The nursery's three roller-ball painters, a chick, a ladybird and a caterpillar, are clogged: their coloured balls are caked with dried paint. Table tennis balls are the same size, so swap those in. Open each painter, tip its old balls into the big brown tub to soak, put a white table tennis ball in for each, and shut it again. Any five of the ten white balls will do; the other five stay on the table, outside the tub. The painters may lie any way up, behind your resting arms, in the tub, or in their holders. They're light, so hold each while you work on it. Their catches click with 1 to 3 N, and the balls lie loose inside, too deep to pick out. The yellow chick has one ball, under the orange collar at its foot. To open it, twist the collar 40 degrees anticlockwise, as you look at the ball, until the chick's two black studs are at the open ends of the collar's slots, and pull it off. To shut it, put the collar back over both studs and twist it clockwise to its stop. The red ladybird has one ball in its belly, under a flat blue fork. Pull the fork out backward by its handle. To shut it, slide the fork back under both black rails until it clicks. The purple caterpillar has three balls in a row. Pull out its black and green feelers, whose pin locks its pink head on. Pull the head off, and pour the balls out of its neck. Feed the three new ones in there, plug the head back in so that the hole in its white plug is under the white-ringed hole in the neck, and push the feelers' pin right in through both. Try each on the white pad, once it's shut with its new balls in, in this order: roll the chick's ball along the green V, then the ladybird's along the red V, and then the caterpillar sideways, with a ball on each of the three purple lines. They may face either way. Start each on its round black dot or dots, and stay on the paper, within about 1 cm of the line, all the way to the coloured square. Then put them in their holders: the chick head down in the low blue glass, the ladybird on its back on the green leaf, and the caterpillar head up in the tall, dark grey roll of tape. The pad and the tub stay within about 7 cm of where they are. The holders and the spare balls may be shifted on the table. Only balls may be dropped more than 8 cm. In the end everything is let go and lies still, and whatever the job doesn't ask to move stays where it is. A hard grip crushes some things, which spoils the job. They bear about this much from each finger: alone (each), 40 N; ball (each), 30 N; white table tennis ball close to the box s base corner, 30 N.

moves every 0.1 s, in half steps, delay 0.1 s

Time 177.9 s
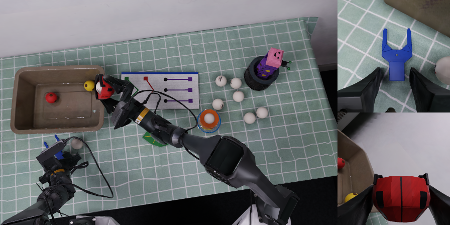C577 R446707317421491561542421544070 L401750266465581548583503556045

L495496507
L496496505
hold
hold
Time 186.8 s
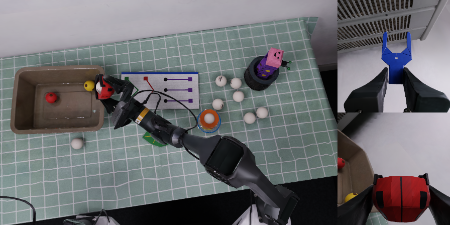C577 R446707317421491561542421544070 L363634249424492564517402508023

L537508570497536492490
L533512563496532494490
L537518564494532493490
L542522566492534493490
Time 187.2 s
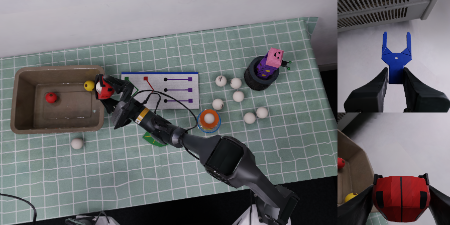C577 R446707317421491561542421544070 L369634259437494577517402506023

L537520558492530493490
L542526557490532492490
L548530558488534491490
L542532551490530492490
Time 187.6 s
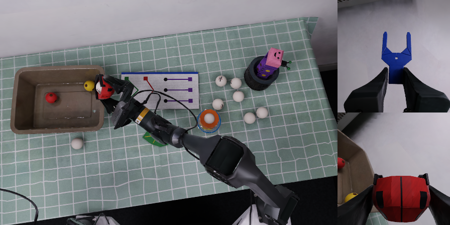C577 R446707317421491561542421544070 L378636268452499588516402507023

L547536551488532491490
L552540553486532492490
L548540547486530492490
L551542544485530494490
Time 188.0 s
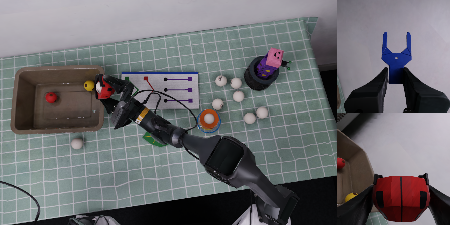C577 R446707317421491561542421544070 L387641276469505595516402511023

L555546541483530493490
L552544538485528494490
L555550535483528493490
L558556534481530493490
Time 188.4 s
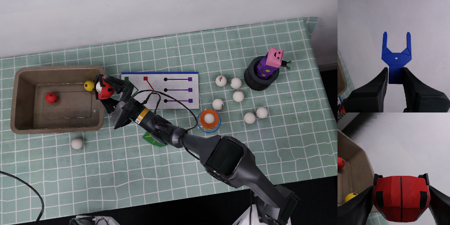C577 R446707317421491561542421544070 L396646282485512598517402515023

L553556530481528493490
L556562527479528494490
L561566524479530494490
L556564520479528494490
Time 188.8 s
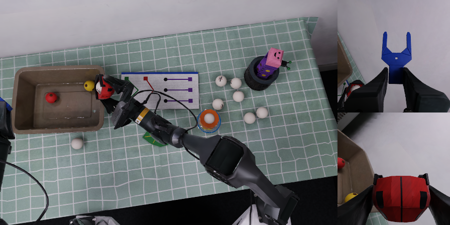C577 R446707317421491561542421544070 L407652286501521598519404520023

L558568517478528496490
L561570514475528497490
L556566511477526497490
L557568508477526497490
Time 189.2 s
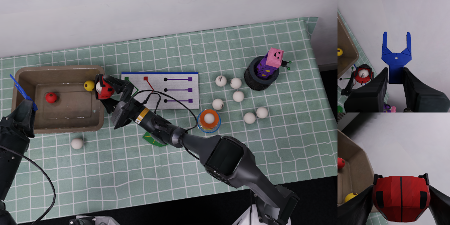C577 R446707317421491561542421544070 L417660289517531594523406526023

L561572505475528497490
L557570503477526497490
L559572498477526499490
L561574494476528501490
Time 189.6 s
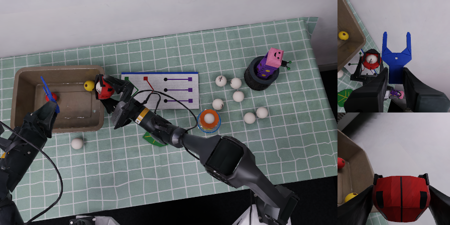C577 R446707317421491561542421544070 L427670290531540586527409533023

L555570492478526502490
L556572490477528504490
L557576486476528506490
L553572487477526504490
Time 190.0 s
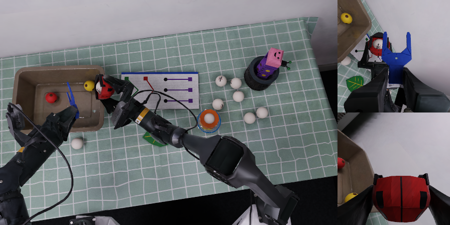C577 R446707317421491561542421544070 L437679288543550576535414537023

L546570486479524504490
L541564488481522505490
L537560489483520506490
L523546492486514503490
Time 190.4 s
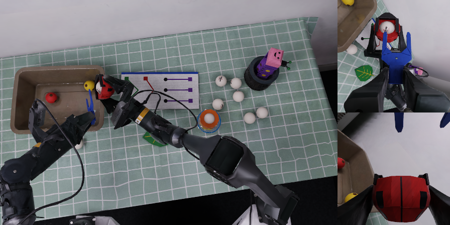C577 R446707317421491561542421544070 L445687286550557565542418539023

L512540503488508502490
L508536512491504501490
L507534516493502501490
L501526513
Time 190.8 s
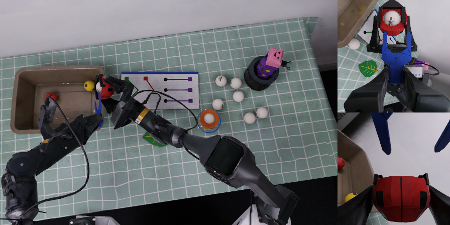C577 R446707317421491561542421544070 L447691287553560560545420540023

L496522516
L494520519
L496518522
L497516523
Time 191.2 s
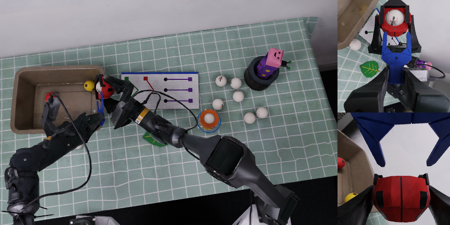C577 R446707317421491561542421544070 L447694288553561559546421541023

L496512522
L495510517
L496508511
L496508509
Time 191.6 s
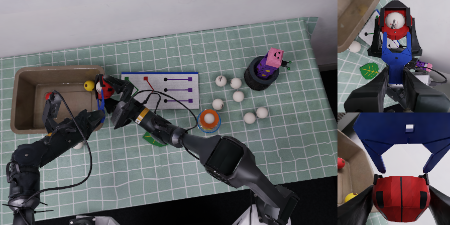C577 R446707317421491561542421544070 L447695290553561559546421541023

L497506507
L497508507
L497506507
L498506506
L499504504
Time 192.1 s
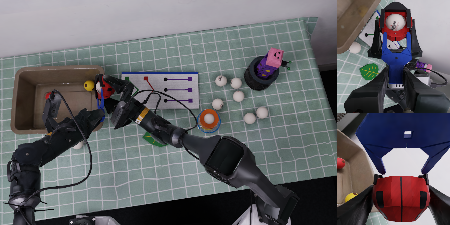C577 R446707317421491561542421544070 L447695291552561559545421541023

hold
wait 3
L502502501
L504504500
L506506500
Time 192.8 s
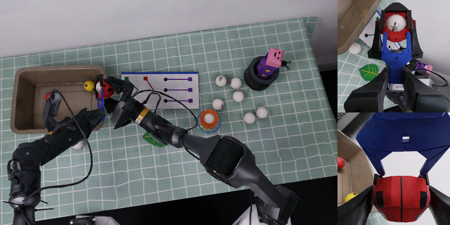C577 R446707317421491561542421544070 L447695291552561559545421542023

L506508500
L506510502
L503510503
L500510506
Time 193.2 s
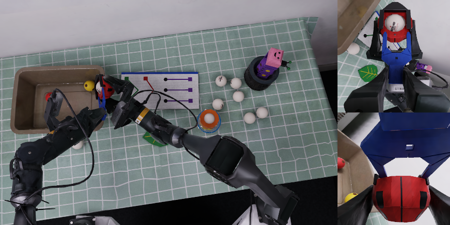C577 R446707317421491561542421544070 L448696292552561560545421542023

L500510506
L500510511
L499508513500500500490
L499506513
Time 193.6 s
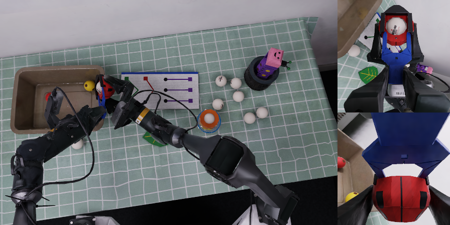C577 R446708317421492561542421544070 L447697294551561560545421542023

L499504513502500501490
L499504513502498501490
L499504514
L498504516501498503490
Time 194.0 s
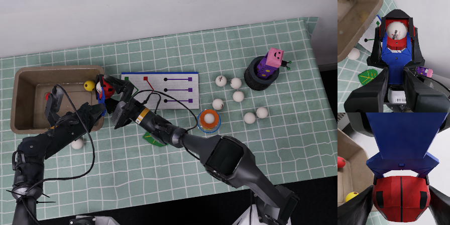C577 R446708317421492561542421544070 L447699296550561561544421543023

L498504516
L496504516
L496504516
L495504517
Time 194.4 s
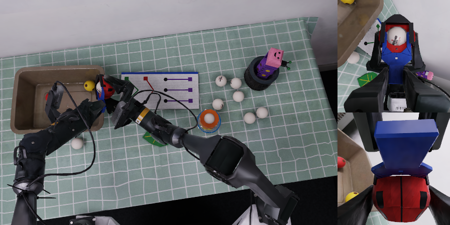C577 R446708317421492561542421544070 L446700299549562561545421543023

L496502511
L496502511
L495502513
L494504515
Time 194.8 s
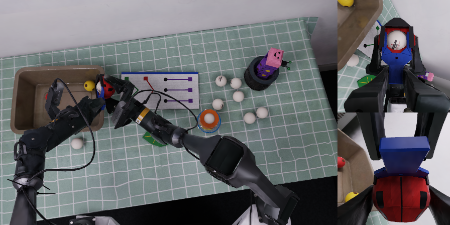C577 R446708317421492561542421544070 L446700301550561561545421543023

L493504517
R499498497 L496504511
R497498497 L497502507
R498498495 L497500503
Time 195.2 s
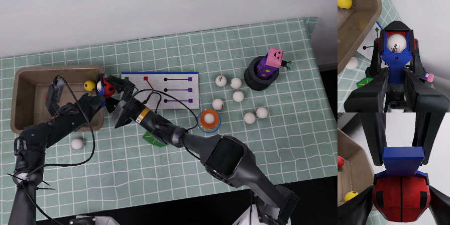C577 R447708318421492561543421544070 L445701303550561561545421542023

R498498495
R497498497
R497498497
R497498497
R499498497
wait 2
R502500501 L500500500500500500518
R503502503498502499490 L501500498500500500518
